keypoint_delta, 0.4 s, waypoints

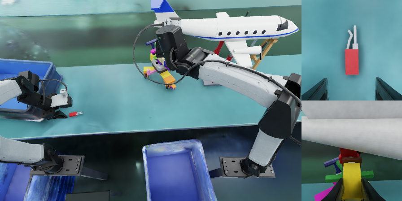R 62 429 522, -6 34 94, 100 3 5, 20. L -412 666 320, 33 94 9, 24 1 -97, 52. Camera 714, -1 87 49, 100 1 0

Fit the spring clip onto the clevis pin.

R500500500504501500495500500 L513533504500499502502500494
